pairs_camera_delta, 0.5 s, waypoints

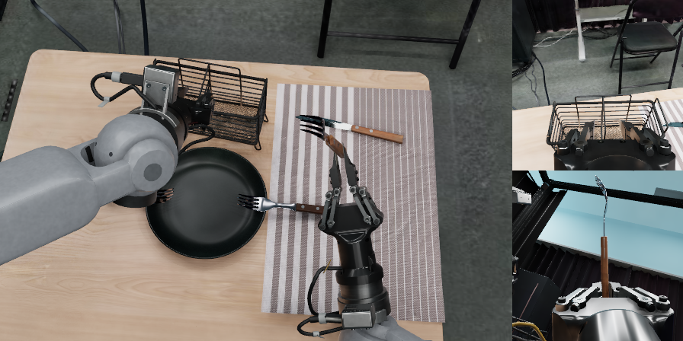R 119 -28 879, -17 -98 -10, 94 -13 -30, 10. L -95 -126 1000, 17 -37 91, 97 20 -10, 36. Camera 1030, 0 -43 -90

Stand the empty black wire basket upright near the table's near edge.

R: position x=+0 y=+0 z=+0 grip=-10 | L: position x=+5 y=-19 z=+47 rotation rx=-0.3 ry=-0.2 rz=-0.2 grip=-10
